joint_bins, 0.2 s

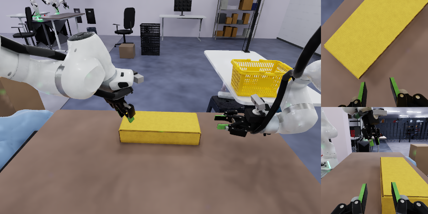R joints 8 19 -20 -130 83 81 -151, 486 -231 145, 1 100 0, 100 -1 7, 50. L joints -14 -14 -15 -141 -12 146 22, 466 145 175, 26 -21 -94, -63 -77 0, 50. Camera -113 2 595, 84 1 -54, 2 -100 1

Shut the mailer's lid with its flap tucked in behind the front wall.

128 128 128 128 128 128 128 145 128 123 130 125 126 126 131 146
